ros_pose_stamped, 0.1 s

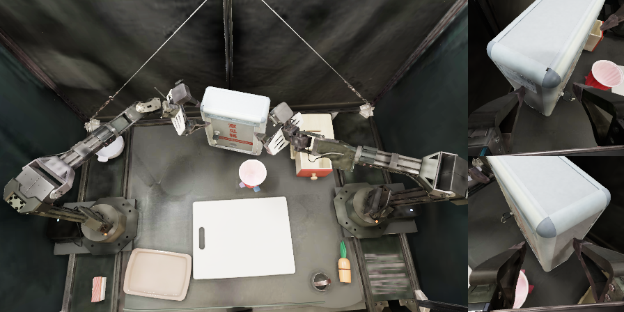R 253 -103 252, 60 58 -55, 70 -72 1, 66. L 310 90 254, 21 -82 -53, -96 -27 4, 66. Camera -166 22 1066, 37 -3 -93, -6 -100 0
right_pose: {position: {x: 0.2526, y: -0.1034, z: 0.2516}, orientation: {x: -0.814, y: -0.333, z: -0.443, w: 0.176}}
right_gripper: {position: 0.0656}
left_pose: {position: {x: 0.3097, y: 0.0901, z: 0.2536}, orientation: {x: 0.702, y: -0.520, z: 0.377, w: 0.308}}
left_gripper: {position: 0.0656}

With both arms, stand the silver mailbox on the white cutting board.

right_pose: {position: {x: 0.2458, y: -0.0928, z: 0.3215}, orientation: {x: -0.796, y: -0.338, z: -0.462, w: 0.196}}
left_pose: {position: {x: 0.2858, y: 0.0732, z: 0.3169}, orientation: {x: 0.675, y: -0.541, z: 0.382, w: 0.326}}
left_gripper: {position: 0.0653}
